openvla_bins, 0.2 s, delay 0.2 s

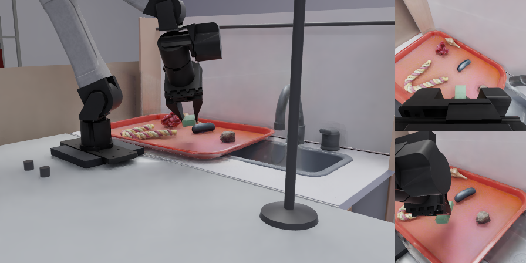R -19 -29 909, 16 57 81, 99 -9 -13, 25. Camera 234, 0 -98 -22

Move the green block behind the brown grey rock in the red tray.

127 128 128 128 128 129 0
